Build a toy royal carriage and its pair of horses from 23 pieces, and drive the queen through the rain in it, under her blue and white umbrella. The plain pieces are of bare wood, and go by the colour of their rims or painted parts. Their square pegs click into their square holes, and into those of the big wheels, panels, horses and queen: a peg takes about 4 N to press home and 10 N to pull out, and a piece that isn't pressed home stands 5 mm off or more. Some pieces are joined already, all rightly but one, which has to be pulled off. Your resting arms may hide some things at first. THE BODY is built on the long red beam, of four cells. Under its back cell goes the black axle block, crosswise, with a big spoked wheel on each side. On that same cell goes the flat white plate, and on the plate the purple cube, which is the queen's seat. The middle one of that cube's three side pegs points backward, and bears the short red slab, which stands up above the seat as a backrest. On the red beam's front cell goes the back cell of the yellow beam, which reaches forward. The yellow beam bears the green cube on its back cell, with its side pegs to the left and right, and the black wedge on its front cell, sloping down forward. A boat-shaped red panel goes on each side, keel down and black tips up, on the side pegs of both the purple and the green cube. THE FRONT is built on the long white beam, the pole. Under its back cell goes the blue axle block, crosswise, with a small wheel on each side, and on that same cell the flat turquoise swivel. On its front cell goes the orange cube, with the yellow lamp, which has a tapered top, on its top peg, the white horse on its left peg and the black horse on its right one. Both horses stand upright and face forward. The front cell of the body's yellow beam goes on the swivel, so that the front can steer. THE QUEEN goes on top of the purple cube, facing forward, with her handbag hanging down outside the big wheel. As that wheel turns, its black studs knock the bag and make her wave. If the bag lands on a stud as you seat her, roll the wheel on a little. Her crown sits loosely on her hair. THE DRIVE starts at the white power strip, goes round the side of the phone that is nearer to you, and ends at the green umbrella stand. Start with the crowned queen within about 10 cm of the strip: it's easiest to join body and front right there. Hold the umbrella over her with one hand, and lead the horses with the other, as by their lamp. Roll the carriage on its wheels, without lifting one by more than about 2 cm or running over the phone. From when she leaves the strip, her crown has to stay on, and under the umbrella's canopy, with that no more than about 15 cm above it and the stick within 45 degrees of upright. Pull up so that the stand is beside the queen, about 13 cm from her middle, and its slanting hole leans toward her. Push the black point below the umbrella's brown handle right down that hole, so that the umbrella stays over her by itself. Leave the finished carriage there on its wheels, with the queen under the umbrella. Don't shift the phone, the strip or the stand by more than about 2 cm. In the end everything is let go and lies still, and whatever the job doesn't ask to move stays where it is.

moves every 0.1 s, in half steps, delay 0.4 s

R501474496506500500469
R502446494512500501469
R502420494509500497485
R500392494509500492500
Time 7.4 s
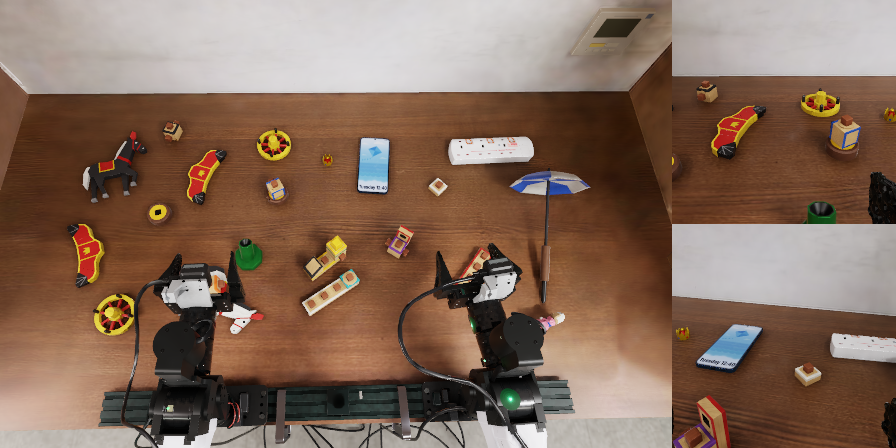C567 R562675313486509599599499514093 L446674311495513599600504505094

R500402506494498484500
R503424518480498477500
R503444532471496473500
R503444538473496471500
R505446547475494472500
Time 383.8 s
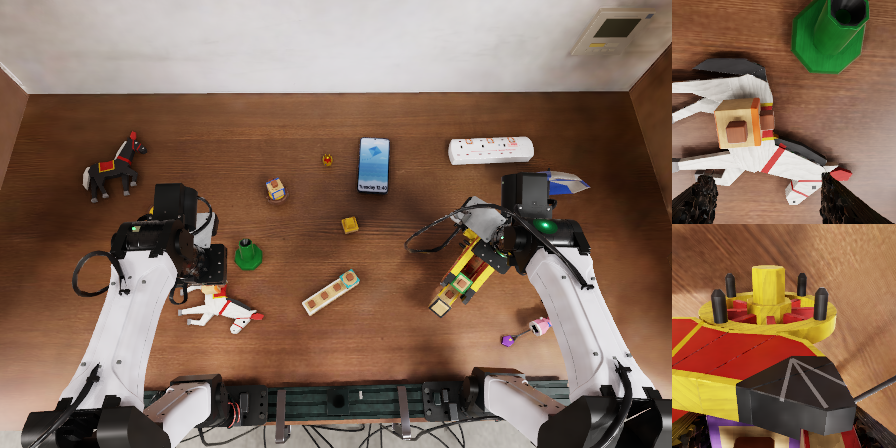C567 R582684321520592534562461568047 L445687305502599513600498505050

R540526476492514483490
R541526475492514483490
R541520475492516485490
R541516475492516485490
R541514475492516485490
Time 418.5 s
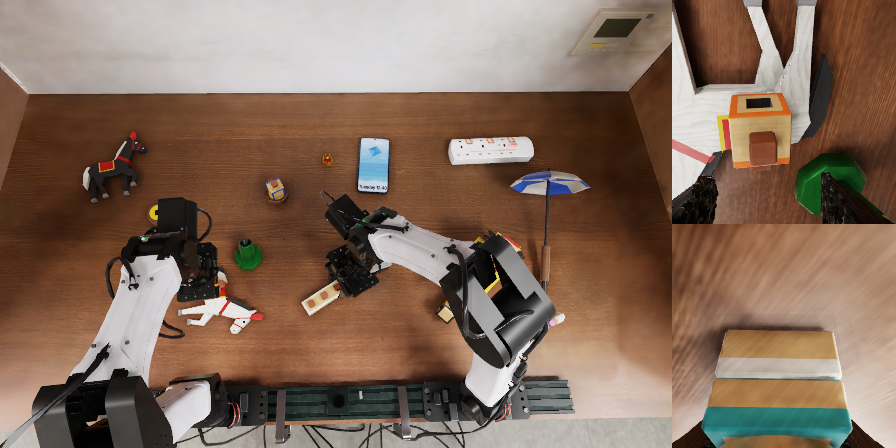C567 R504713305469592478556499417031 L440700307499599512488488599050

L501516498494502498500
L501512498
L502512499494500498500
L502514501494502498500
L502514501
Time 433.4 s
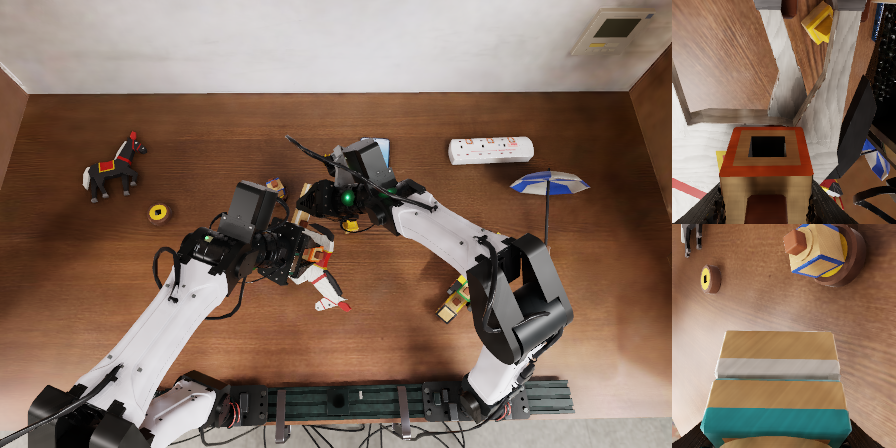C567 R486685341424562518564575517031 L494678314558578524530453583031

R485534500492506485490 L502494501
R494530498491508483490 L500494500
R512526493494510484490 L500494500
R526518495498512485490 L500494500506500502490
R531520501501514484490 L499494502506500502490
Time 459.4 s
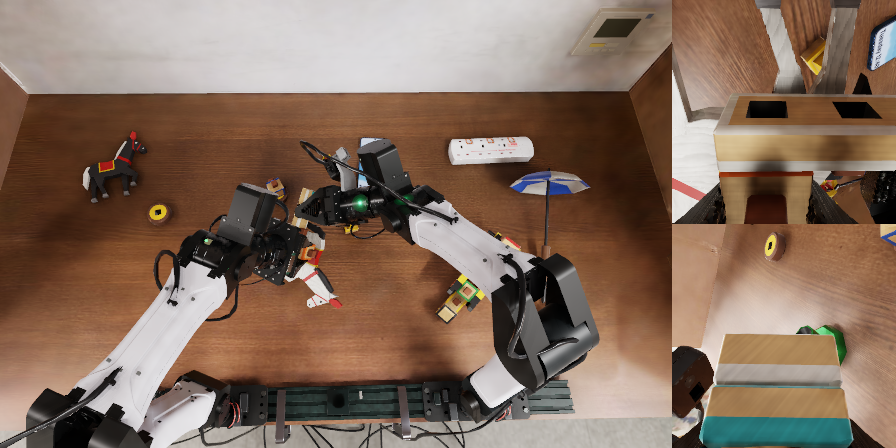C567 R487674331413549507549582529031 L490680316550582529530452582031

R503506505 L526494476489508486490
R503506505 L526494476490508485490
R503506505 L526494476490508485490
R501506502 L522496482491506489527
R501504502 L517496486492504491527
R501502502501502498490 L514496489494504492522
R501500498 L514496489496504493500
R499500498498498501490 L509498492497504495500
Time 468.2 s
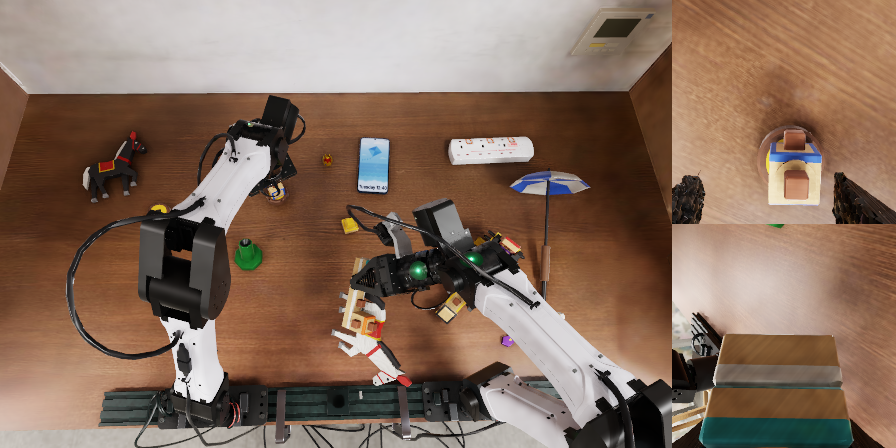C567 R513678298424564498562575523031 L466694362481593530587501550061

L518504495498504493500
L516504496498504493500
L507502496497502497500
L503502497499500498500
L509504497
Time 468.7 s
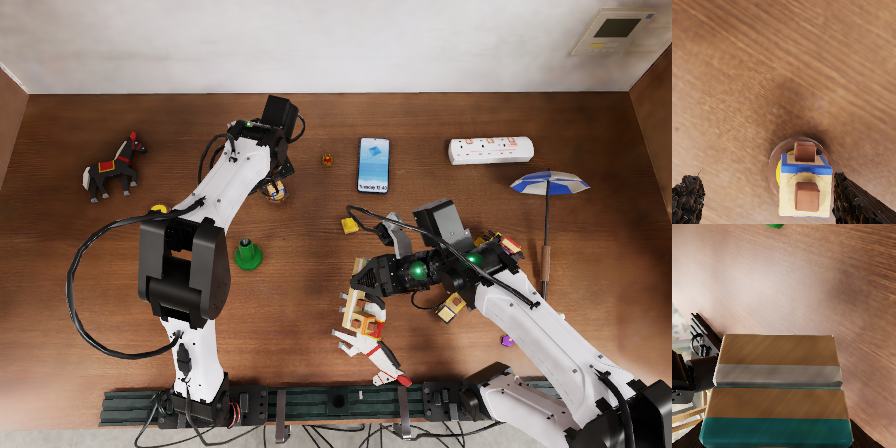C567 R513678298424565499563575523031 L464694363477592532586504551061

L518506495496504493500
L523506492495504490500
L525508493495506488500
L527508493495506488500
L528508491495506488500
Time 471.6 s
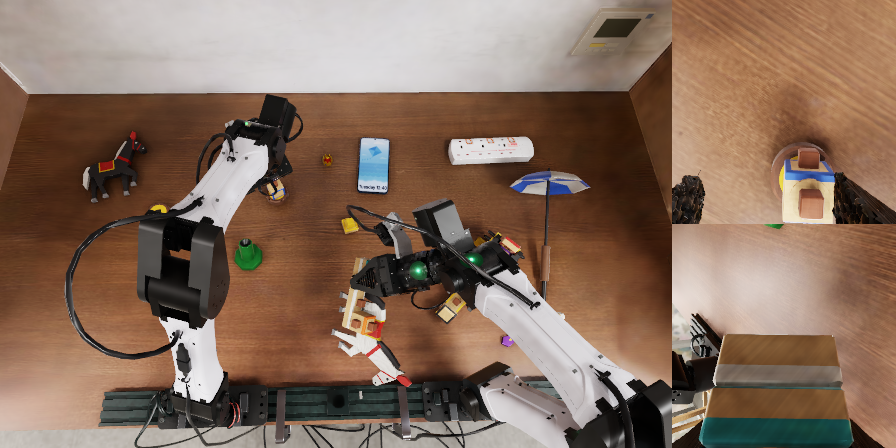C567 R513678298424565499563575523031 L463694364476592532585504552061

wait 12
L518492495496504493500
L532486491493506488500
L536482498496506486500
L538488507501504484500
L531500507500504485500
L526506504500502487500
L522508502499502489500
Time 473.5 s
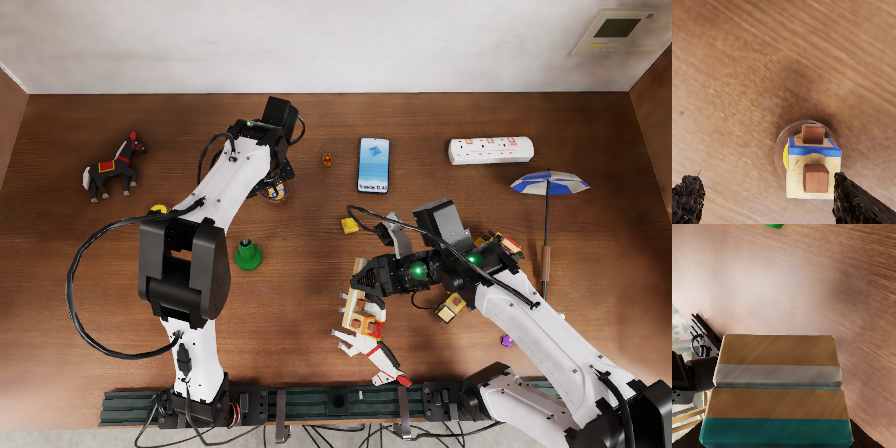C567 R513678298424565499563575523031 L465694360479594527587505550061

L515508505500500492500
L511512505
L507518504
L506524502
L504528499
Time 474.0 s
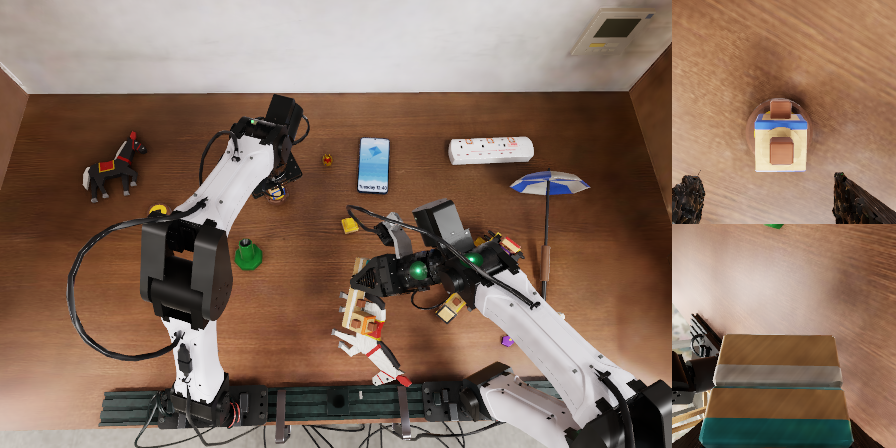C567 R513678298424565499563575523031 L470694360487596526588499547061

L502522499
L502516501
L500514500
L501514502
L501514502
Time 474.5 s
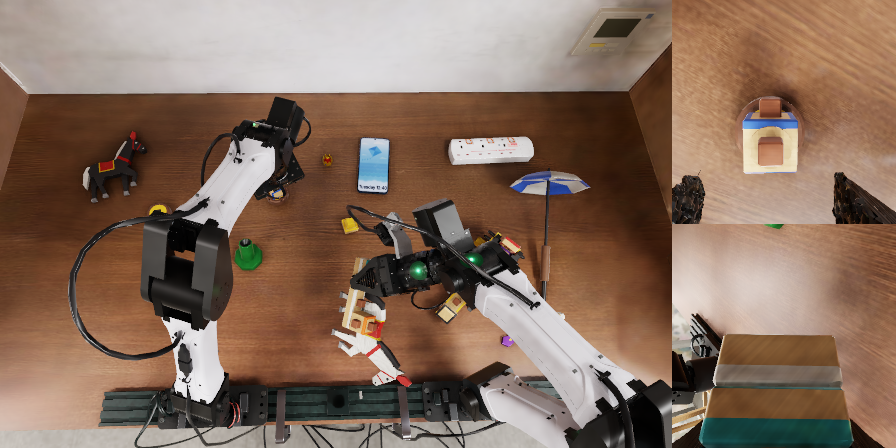C567 R513678298424565499563575523031 L471695360488596527588497547061

L502514501
L502514501
L500514500
L499514502
L499514502
L501512502
L501512502
L501512502
L499512502
L499512502
L501512502
L501512502
L501512502
L499512502
L499512502
L499512502
L500512500
L500512500
L500512500
L500512500
L500512500
L500512500
L498510499
L500508500
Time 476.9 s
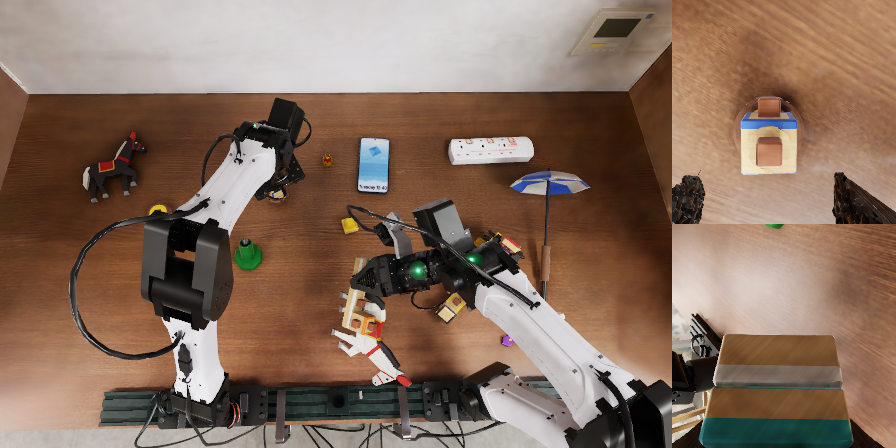C567 R513678298424565499563575523031 L471696360489596527588497548061

L500506500
L500506500
L500506500
L500506500
L500506500
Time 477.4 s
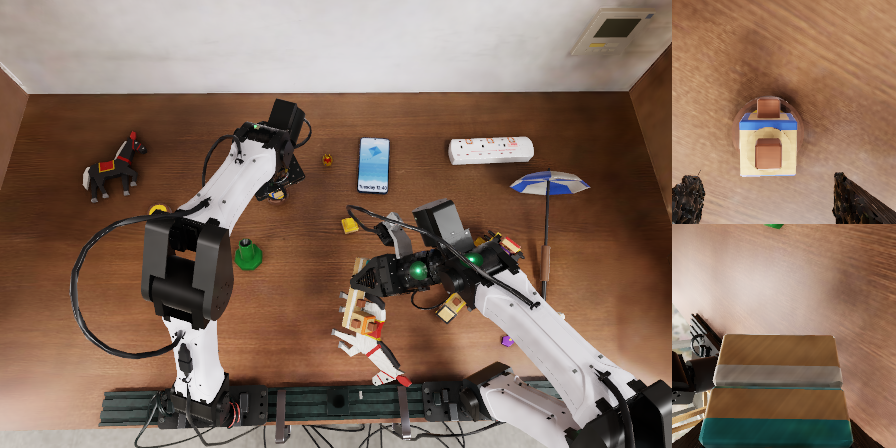C567 R513678298424565499563575523031 L471696360489596527588497548061

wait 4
L497516503498500499500
L494528507
L492536506496500501500
L491532503493500502500
L488524505
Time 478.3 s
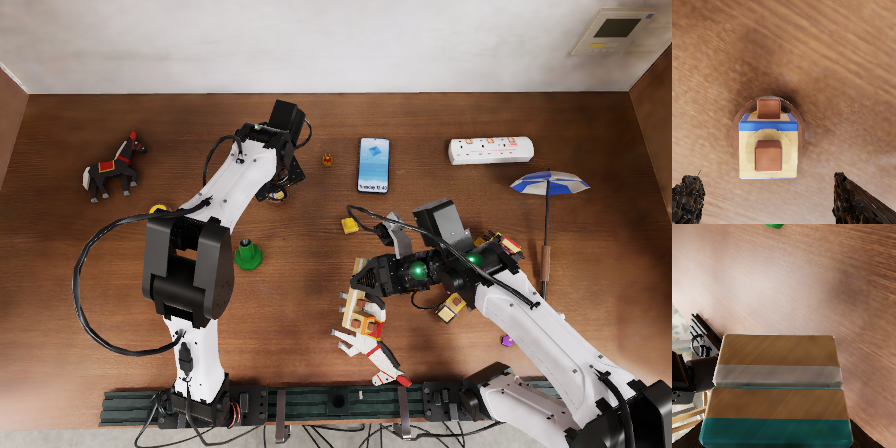C567 R513678298424565499563575523031 L471697360489596527588497548061

L489516509
L488510511
L489506507
L488510505
L488514505
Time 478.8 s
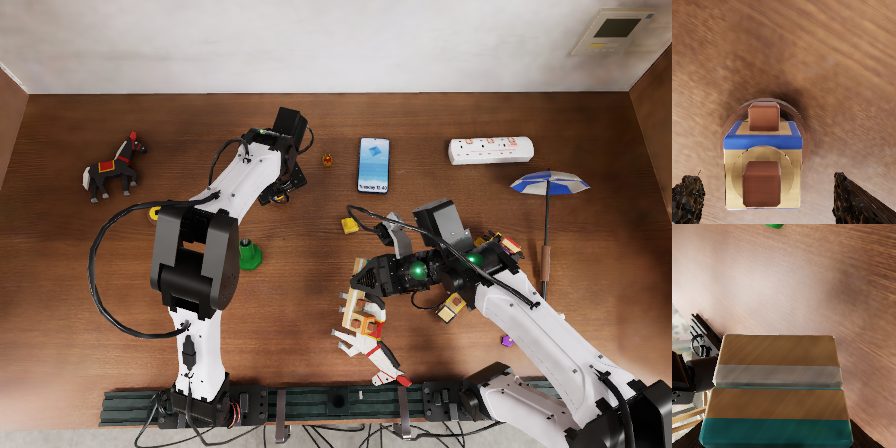C567 R513678298424565499563575523031 L472704361488596524588499548061

L486514504
L485510502
L487504502
L487500502
L487500502
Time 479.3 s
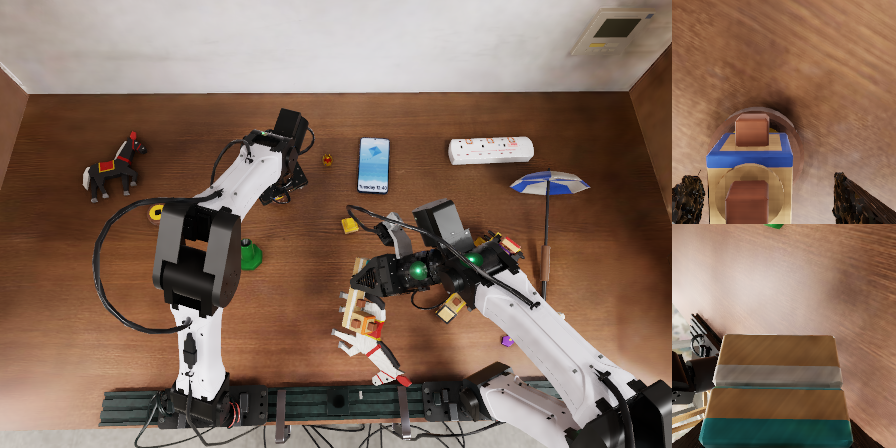C567 R513678298424565499563575523031 L472706362489596525588498548061

L487500502
L487498502
L486498504
L486498504
L486498504
L486498504
L488498505
L491498503
L495498503
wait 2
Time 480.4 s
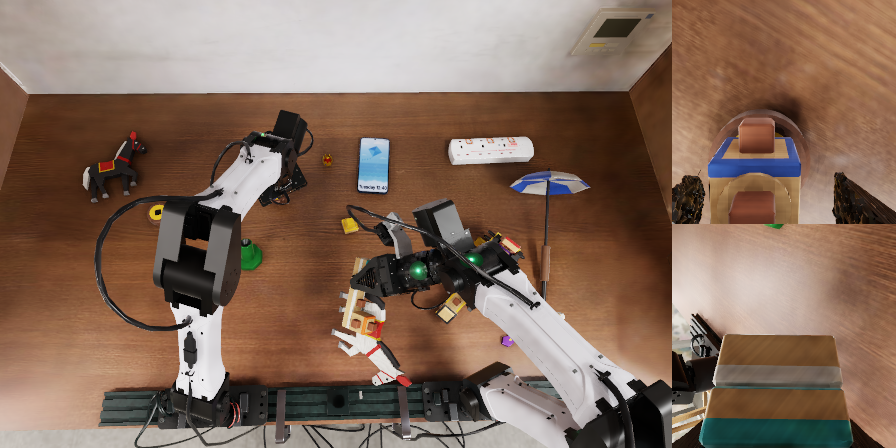C567 R513678298424565499563575523031 L471708362488596524588499548061

hold
hold
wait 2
L499498502498500499460
L502498501498500499460
L501496502500500500460
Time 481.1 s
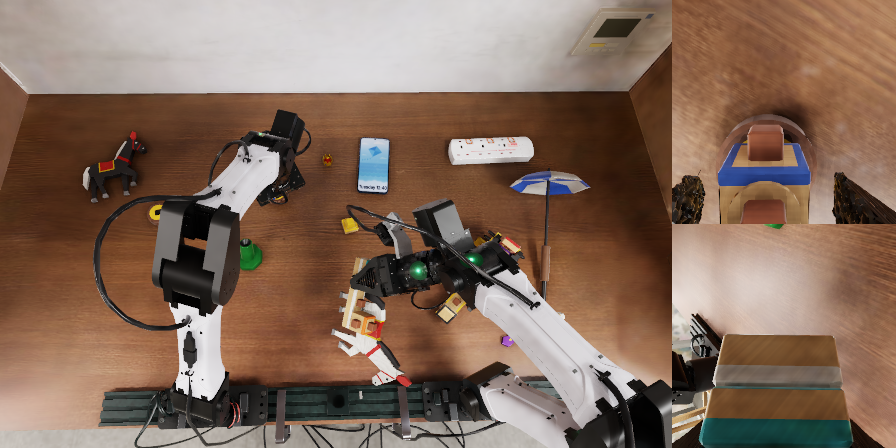C567 R513678298424565499563575523031 L470708362488596524588499548061

L501496504500500500470
L501496502500500500470
L501496502500500500470
L501496502
L501496502
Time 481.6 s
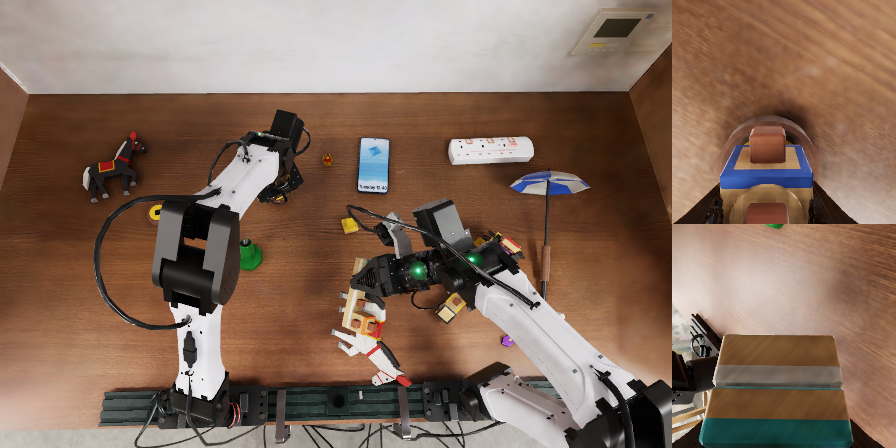C567 R513678298424565499563575523031 L470708362488596524588499548031

L501496502
L501496502
L501496502
L501496502
L501496502
L501496502
L501496502
L501496502
L501496502
L501496502
L501496502
L501470502504500499490
L501442502509502498490
L508430500510516495490
L515418498509530492490
L521420494509544490490
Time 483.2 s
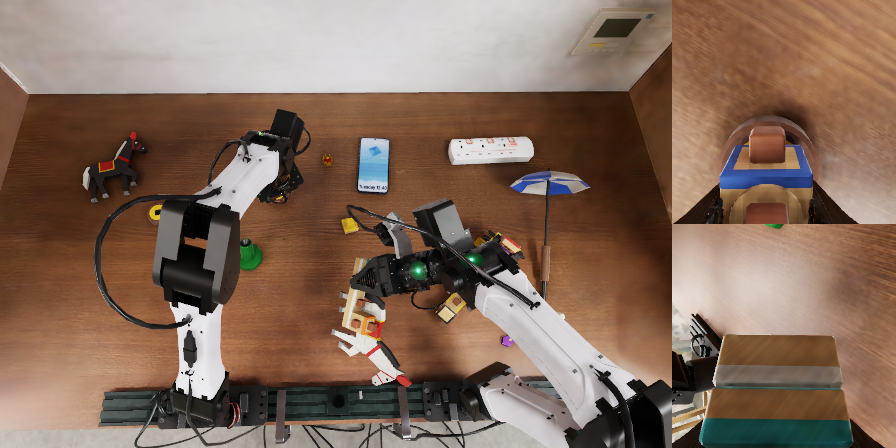C567 R513678298424565499563575523031 L470708362488597523588499547031

L523428492510550488490
L525442486508554488490
L525458478506556487490
L524466474506556487490
L527466472508556488490
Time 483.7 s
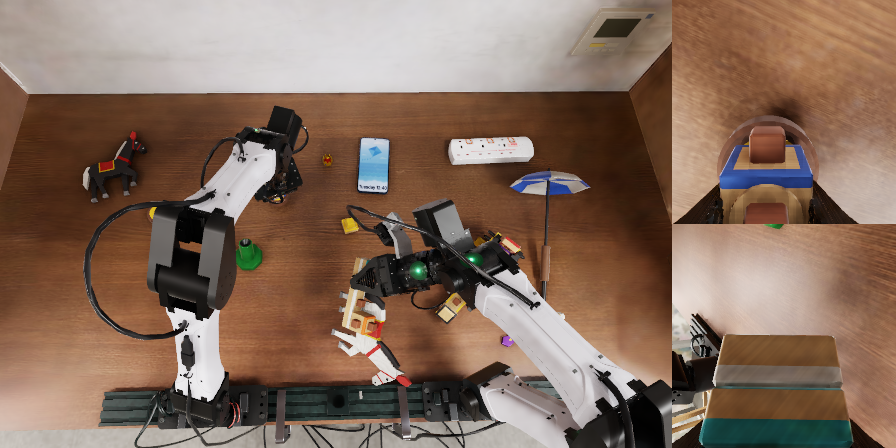C567 R513678298424565499563575523031 L472703359493597522594499535031

L529464473512558487490
L529462473512558487490
L527462472515558486490
L529464473515556486490
L529464471517556486490
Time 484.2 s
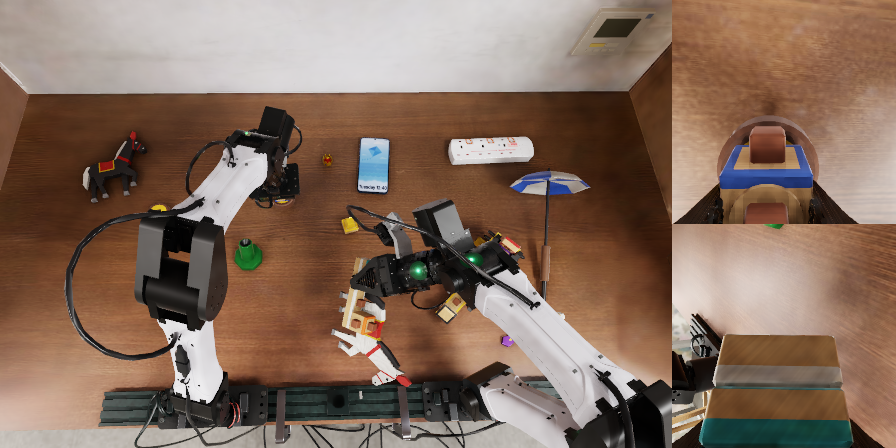C567 R513678298424565499563575523031 L475701355506598521600493503031

L530464469519556485490
L531464467521556485490
L531464467521556485490
L531464467521556485490
L531464467523556484490
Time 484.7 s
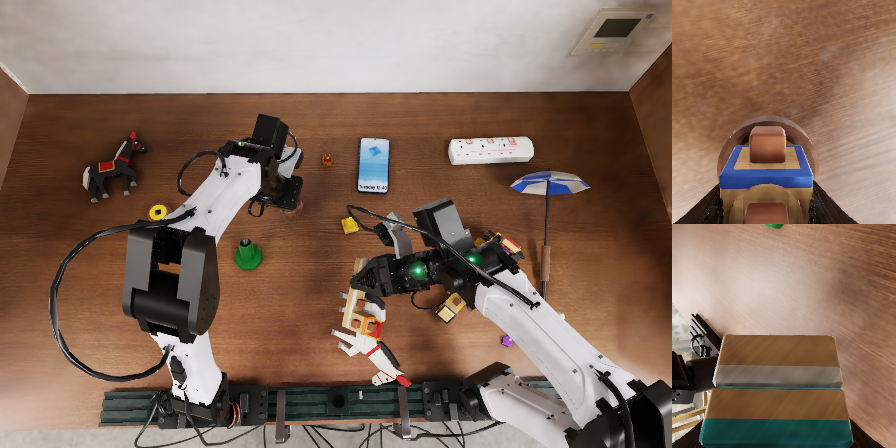C567 R513678298424565499563575523031 L479700350520596520594486470031

L531464465526556483490
L531462465526556483490
L532462463528554483490
L532462463530554484490
L530462461530554482490
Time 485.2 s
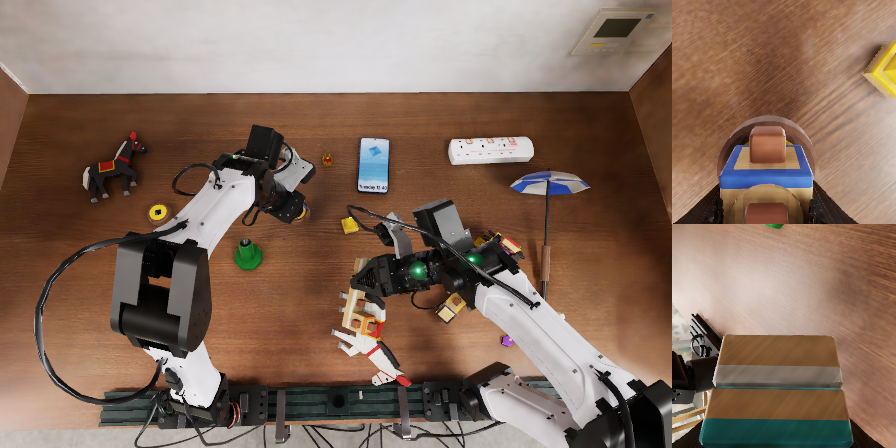C567 R513678298424565499563575523031 L483699344533592519578484440031

L530462461530554482490
L531462459532552482490
L531462459535552481490
L531462457535550481490
L532462455535550481490
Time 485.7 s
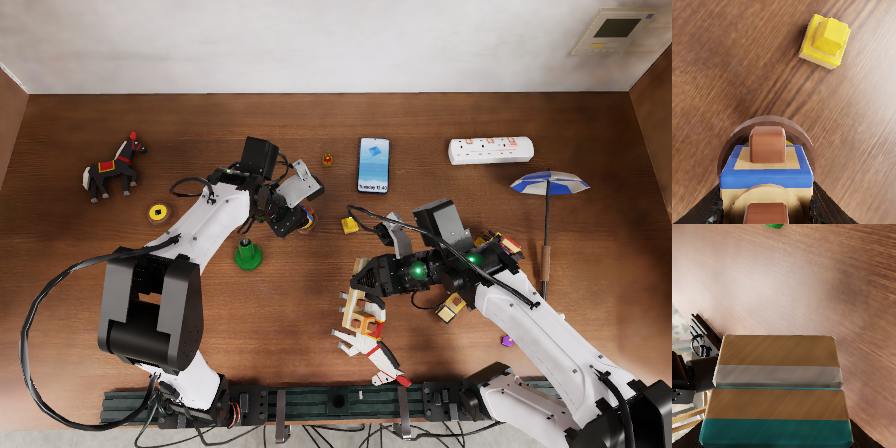C567 R513678298424565499563575523031 L487697337546587517554488417031

L533462453535550481490
L533462453537550480490
L533462451539548480490
L532462449539548480490
L532460447539548480490
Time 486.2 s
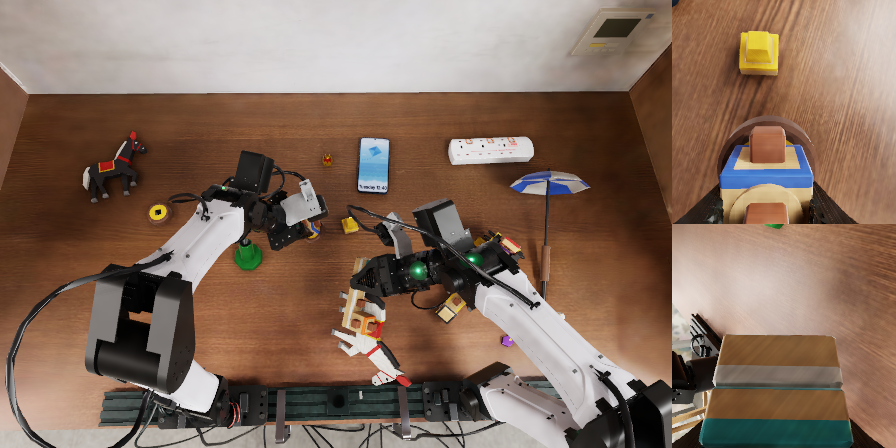C567 R513678298424565499563575523031 L490696330557581516527500404031

L535460446540548478490
L538460442540548478490
L541460437540546478490
L536464450530536482490
L536462454523526486490
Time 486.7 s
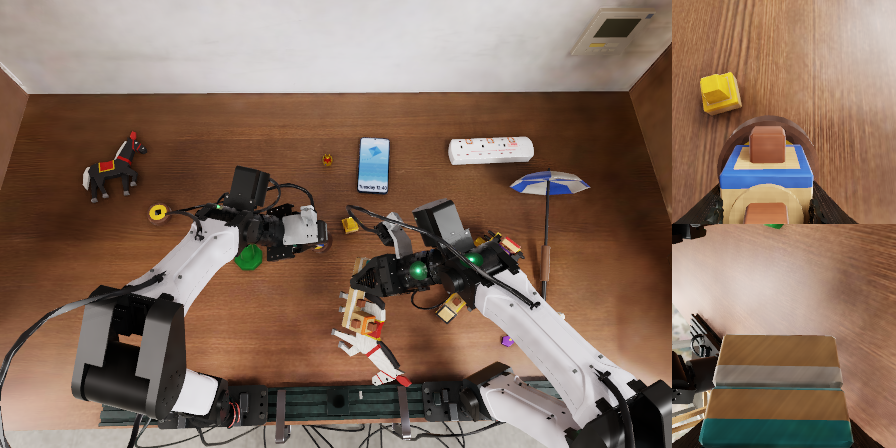C567 R513678298424565499563575523031 L493693323567572515502519402031

L537464461517520486490
L537464459514516487490
L532468463510514488490
L524472468507510490490
L523474471505508491490
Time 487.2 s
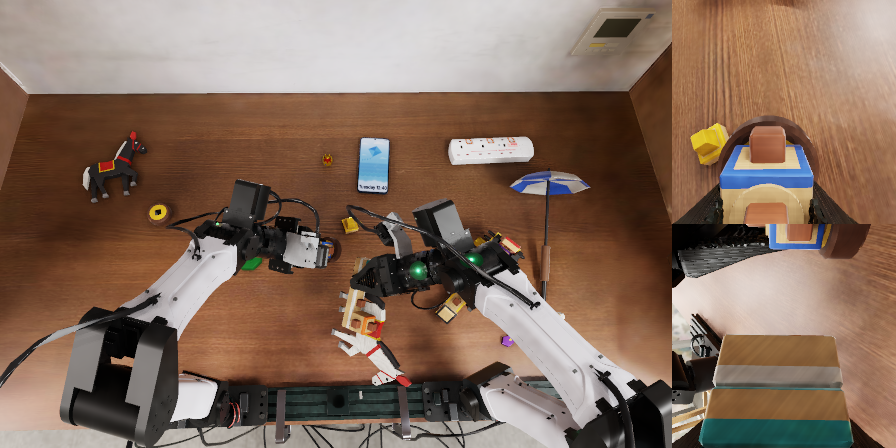C567 R513678298424565499563575523031 L498690317575565513485537408031

L523474471505506491490
L525472472502506492490
L522474473502504492490
L519476477500502494490
L514480481
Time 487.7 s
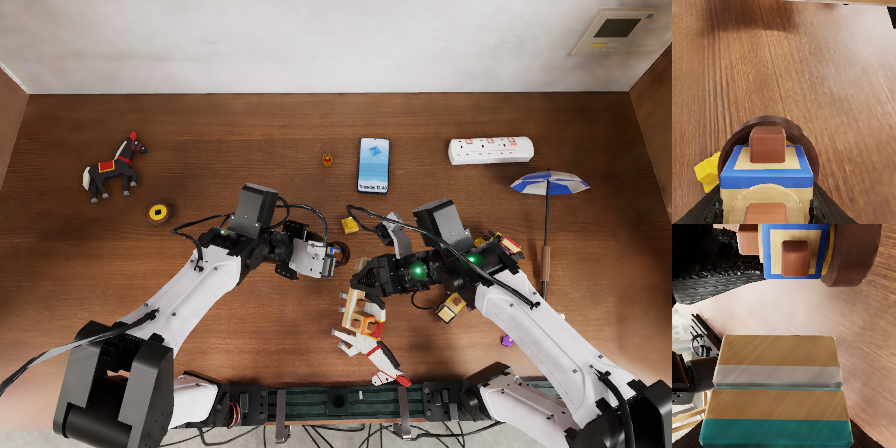C567 R513678298424565499563575523031 L501688314577563513480542411031

L511482484
L508482486
L508482486502502494490
L508482486504502495490
L508482486504502495490
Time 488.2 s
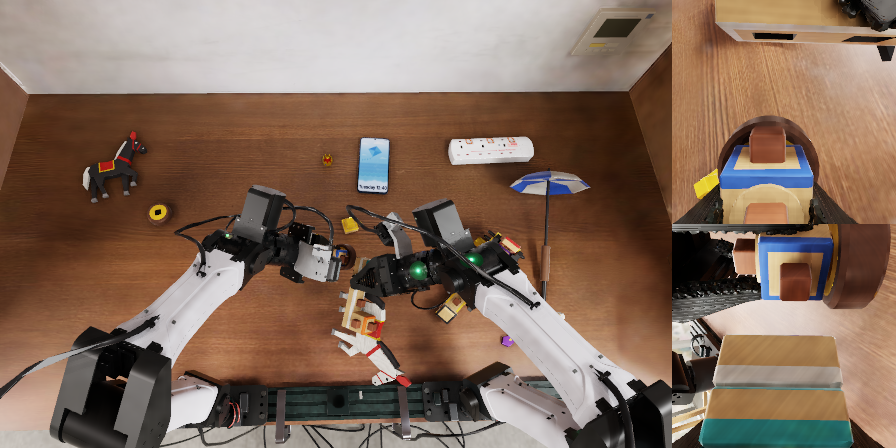C567 R513678298424565499563575523031 L504686312577562511479542412031

L508482486504502495490
L508482486502502494490
L508482486502502494490
L506486487
L506490487
L506490487
L506490487
L506490487
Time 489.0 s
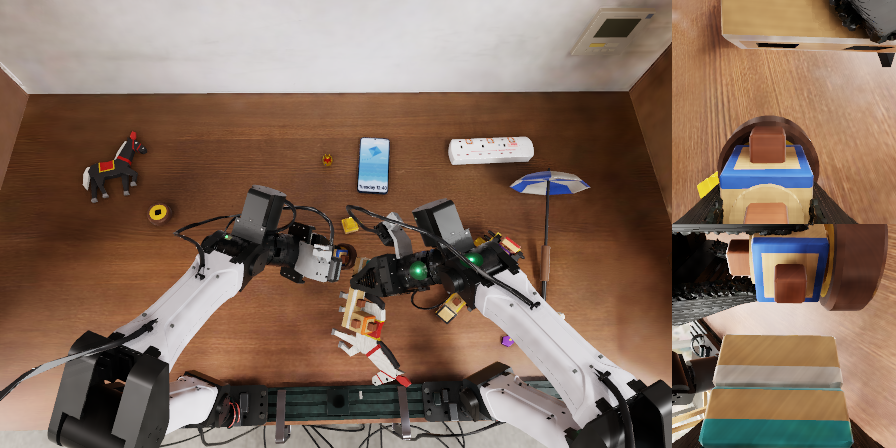C567 R513678298424565499563575523031 L504685312578562512480543412031

L506490487
L505492489
L505496491
L504498495
L503498497
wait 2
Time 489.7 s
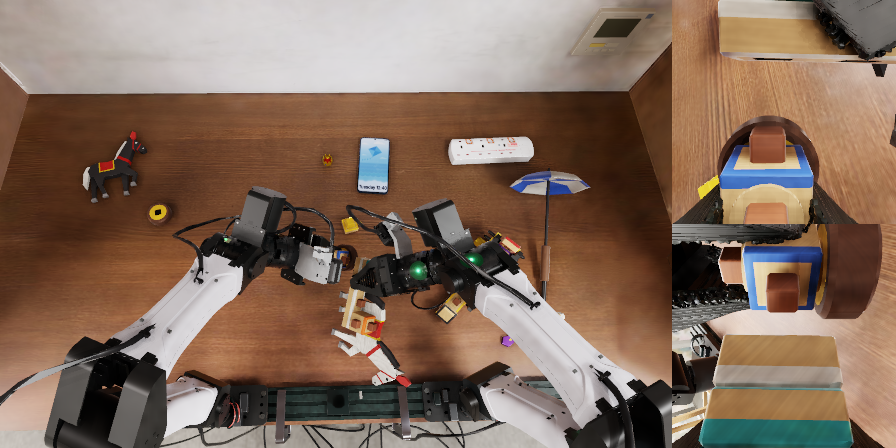C567 R513678298424565499563575523031 L504684311578561512480543412031

R498504499497502497490 L507500498
R499506498495506494490 L512502495499500502490
R500506500495506494490 L510502495
R498510499496506493490 L507504496
R496510499494506492490 L507504498501498504490
R498508499496506493490 L504504499
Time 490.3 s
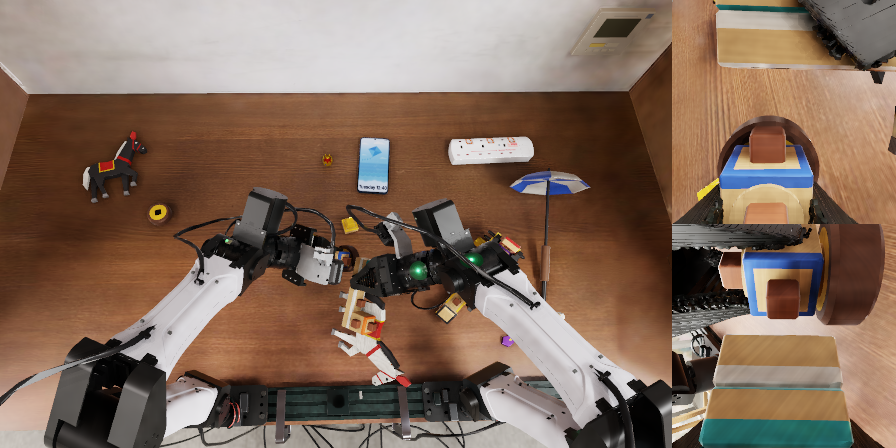C567 R513678298424565499563575522031 L505684310579561512480543412031

R498508499496506493490 L504506501
R498510499496506493490 L506506502501496504490
R498508499498506493490 L504506501498496506490
R499506502499504496490 L499506502498496506490
R501504502 L496504507
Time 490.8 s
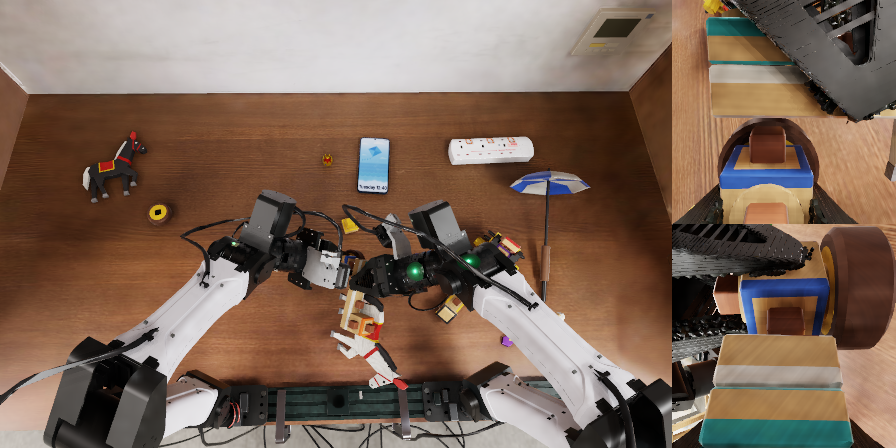C567 R513679297426567499566573518031 L508684309579561510478542412031

R501504502 L496504507
L496502505
L496502505
L496502505
R501504502 L496502505
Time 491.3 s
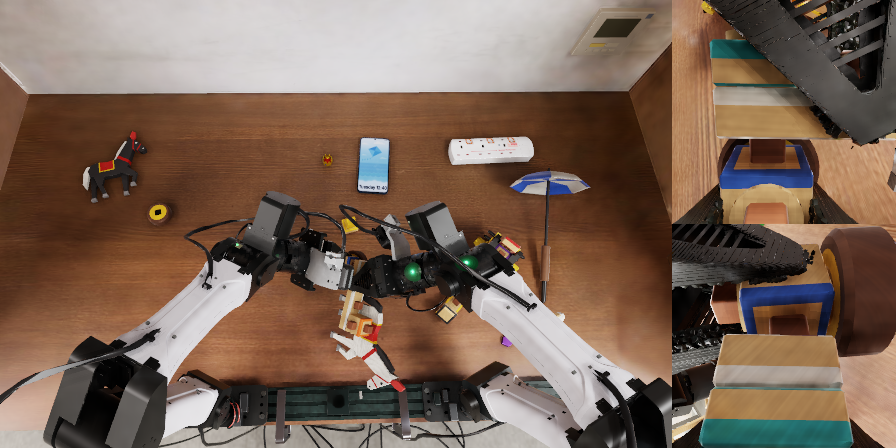C567 R513679297427568499568572515031 L509684308578561510478542412031

L496502505
L496502505
L498500506
L499498504
L499498504
L501498504
L501498504
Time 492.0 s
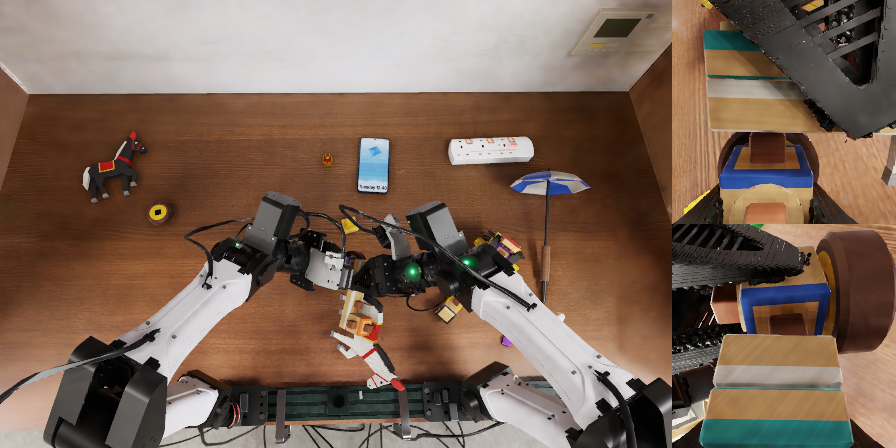C567 R513680298428569500568572515031 L509685308577563510479541411031

L501498504
L501496504
L501496504
R502502494498498499490 L501496504
R502502492 L501496504
R502502492 L501496504
R502502492 L501496504
R502502492 L501496504
R502502492 L501496504
R502502492 L501496504
R500500494
R499498496
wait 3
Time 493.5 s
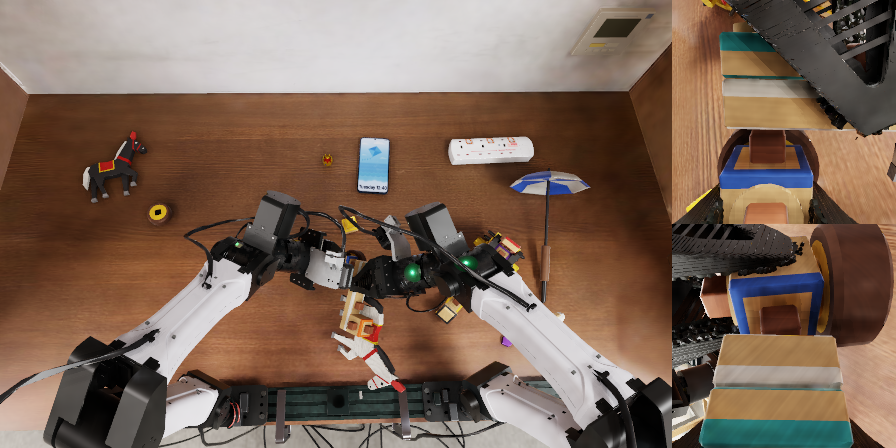C567 R513680297428569499569571514031 L509685309577563511479541411031

hold
hold
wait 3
R499500504
R498500508504500499490
R498500508
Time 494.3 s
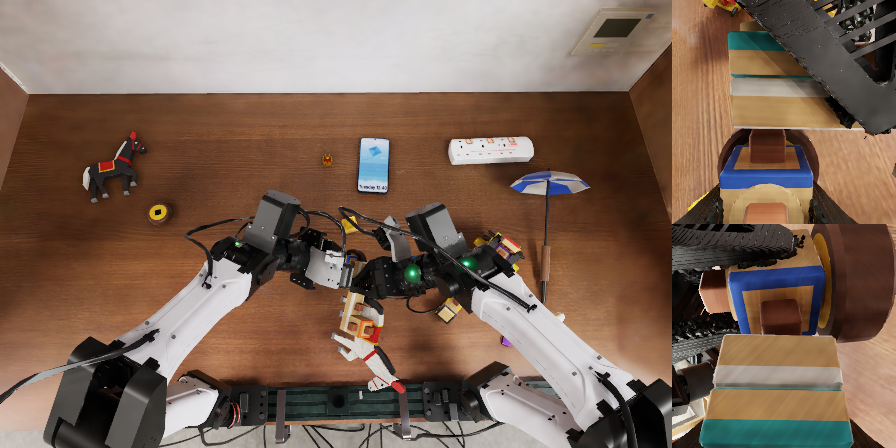C567 R513680297428569499568571515031 L509684309577563511479541411031

R498500508
R500500508
R500500508
R500500508
R500500508
R500500508
R500500508
R500500508
R500500506
R500500506
R499500504
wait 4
R499500504500502500490
R499500504
R499500504
hold
hold
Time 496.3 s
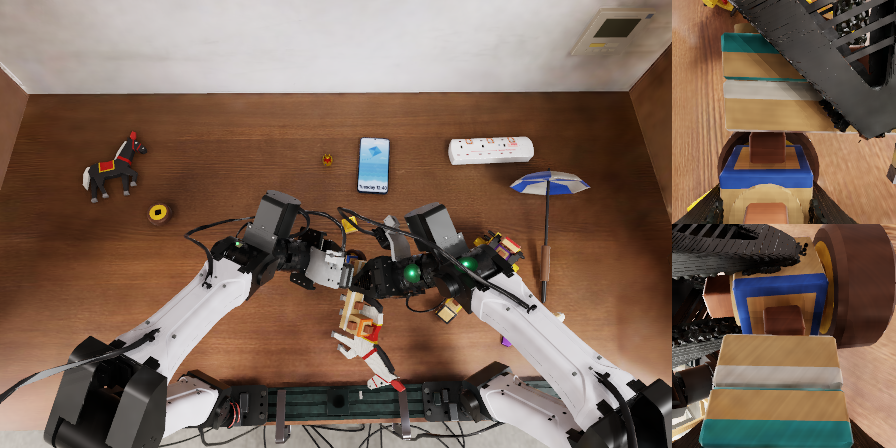C567 R513680297428570501569571516031 L509684309577563511479541411031

hold
L501498496501502498490
L504496495499502496490
L506494493497504495490
L507492490496506493490
L507490490496506493490
L510490488497506491490
L509492490498506493490
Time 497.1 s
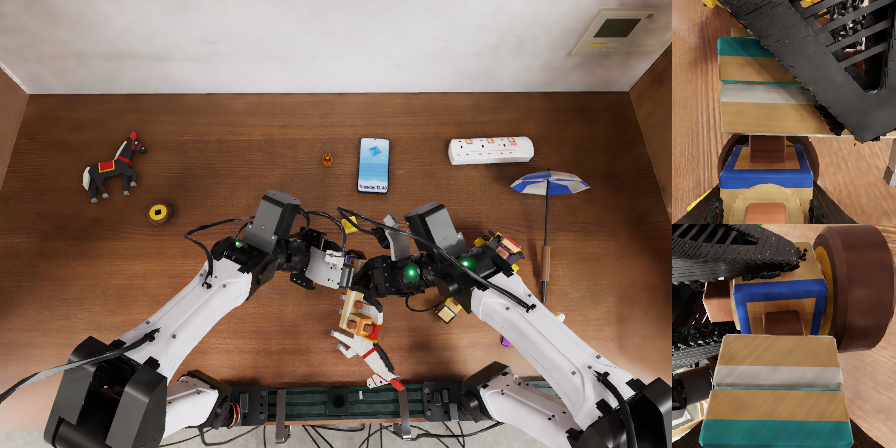C567 R513680298428570501569571516031 L509684309577563511479541411031

L506494493499504496490
L506494495
L504494495
L504494495
L504494495
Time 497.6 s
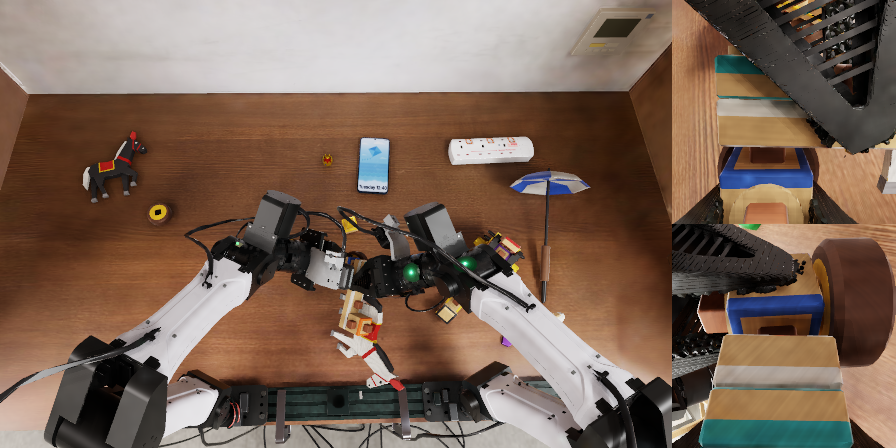C567 R513680298428570501569571516031 L509684308579561508478540411031

L504494495
L504494495
L504494495
L503494497
L503494497
L503496497
L502496499
L502496499
L502496499
L502496499
L502496499
L501496498
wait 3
R498498499 L506494495499504496490
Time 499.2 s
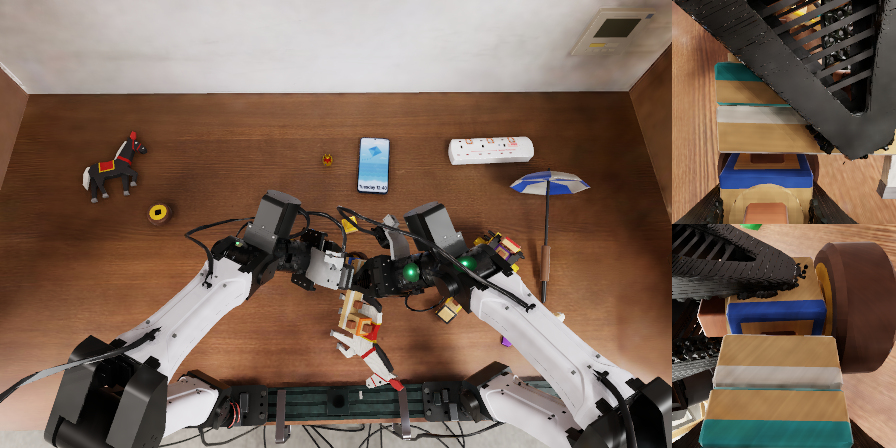C567 R513680298428570501569571516031 L510683307579560508478540411031

R496498499499498502490 L509488490498506493490
R496496499 L513484485497508489490
R494496498501498504490 L516480482496510486490
R496498501 L518478480496512484490
R496498501 L519478478498514485490
R496500501 L521476477498514485490
R495500503503498503490 L521476477498514485490
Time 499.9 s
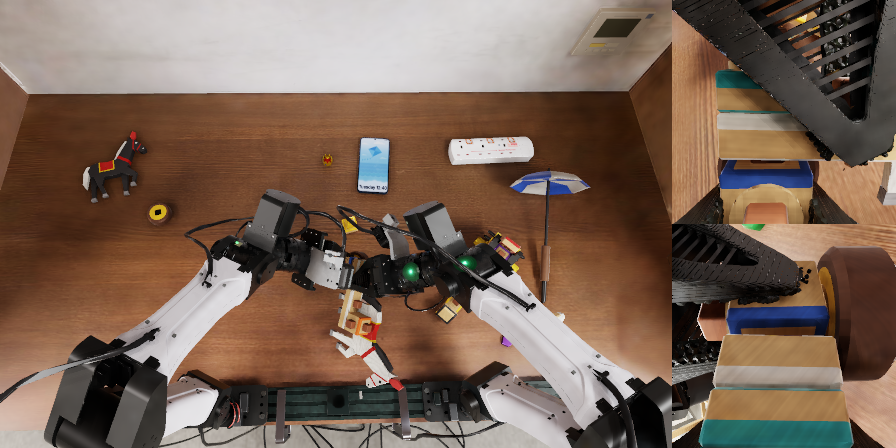C567 R512680298428569501568571516031 L510683307580559507478540411031

R495502503 L519478478498512487490
R497502503 L519480478496512486490
R498502501 L519480477496512486490
L519480477497512489490
R498504499499500502490 L516486480497510491490
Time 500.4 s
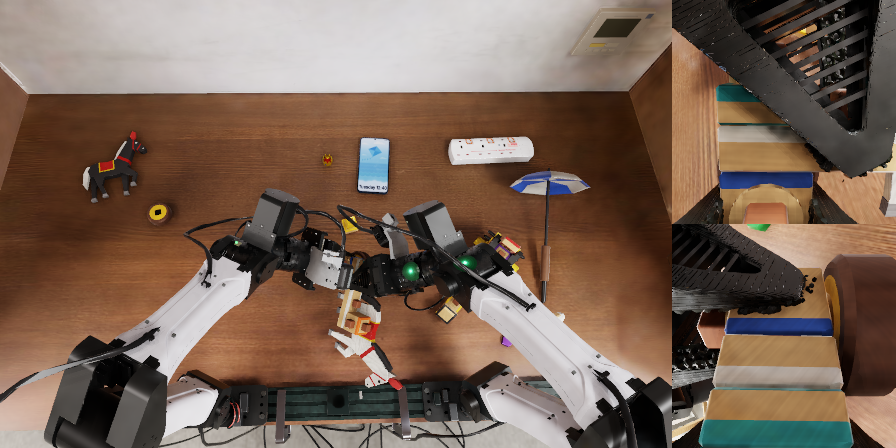C567 R512679298427568501567572516031 L511681307582557506477541412031

R501504498 L513490483496508493490
R501504498 L513490483496508493490
R499504496498498499490 L511494484497506495490
R500504494 L508498488497504497490
R500504494 L508498488496504499490
R501504496 L508498488
R501504496 L508498488
R501504496 L508498488
R501504496 L508498488
R501504496 L507498490
R501504498 L507496492
R501504498 L507496492
R501504498 L507496492
R501504498 L507496492
R501504498 L506496493
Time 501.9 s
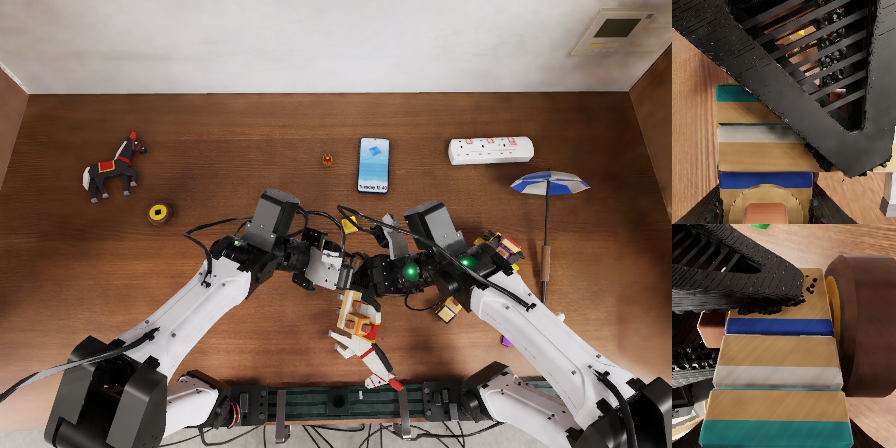C567 R512679297427568500567572516031 L511681306582557505477541412031

R501504498 L507496492
R500504500 L506496493
R500504500 L506496493
R501504498 L506496493
R501504498 L506496493
R501502498 L503500497500500500490
R501500498 L498504501499498502490
L495504503
R501498498500500500490 L494506505499496504490
R501500498 L492510506500496506490
R501500496498500499490 L491512508500494506490
L489514509500494508490
R503500497 L486516511502492509490
R503498497 L485518514501492511490
R501498496 L485518514501492511490
R501498496 L485516514502492509490
L485518514502492509490
L485518514502492509490
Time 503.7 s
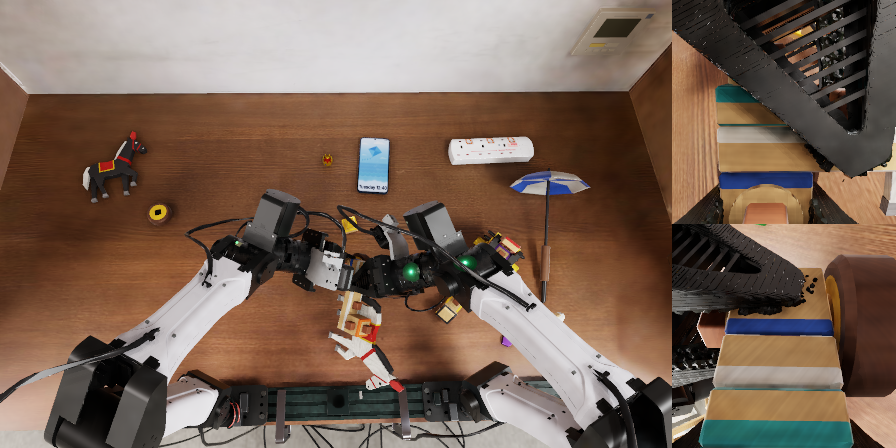C567 R512679297427568499567572515031 L511682306582557504477540411031

L485518514502492509490
L485518514502492509490
L485518514502492509490
L485516514502492509490
L485516514502492509490
L485516514502492509490
L486516513502492509490
L485516514502492509490
L488516513502492509490
L488514513502494507490
L486514513502494507490
L486514513502494507490
L488514511502494507490
L488516511502494509490
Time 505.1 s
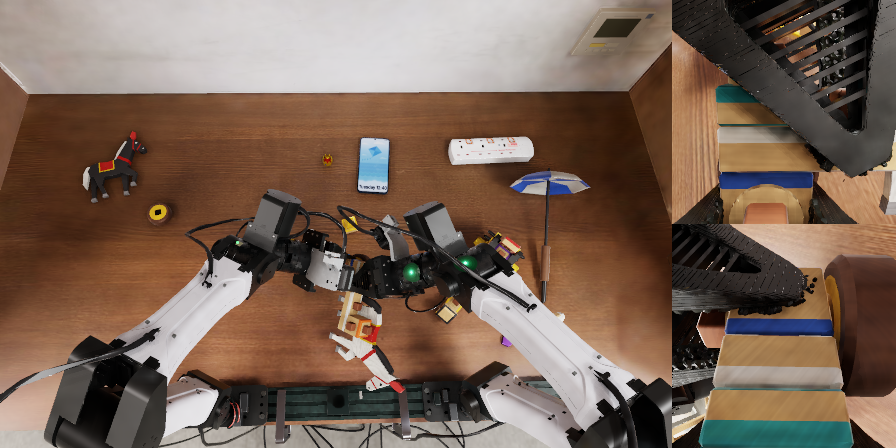C567 R512679297427569499568572515031 L511682306582558504476539411031

L488516511502494509490
L486514513502492507490
L494508507501496504533
L500500500500500500533
L499500502500500500525
hold
hold
R498504499
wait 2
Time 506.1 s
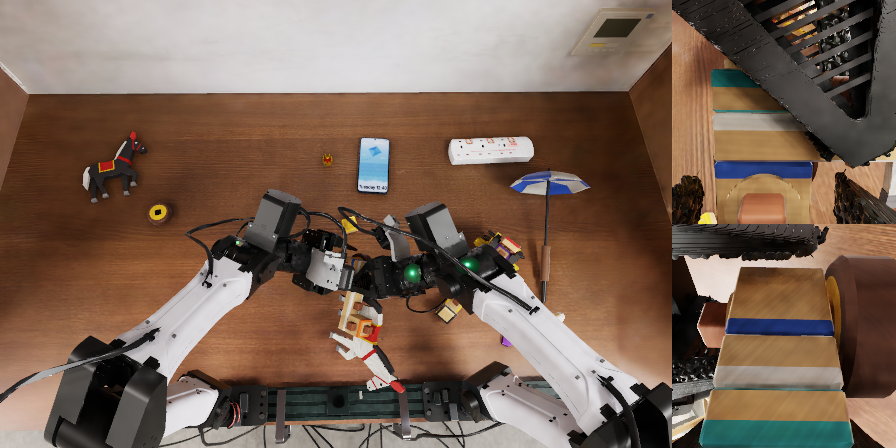C567 R512679297427569500568572516031 L511682306581559505477539411062

hold
R498504499
R498504499
R498504499
hold
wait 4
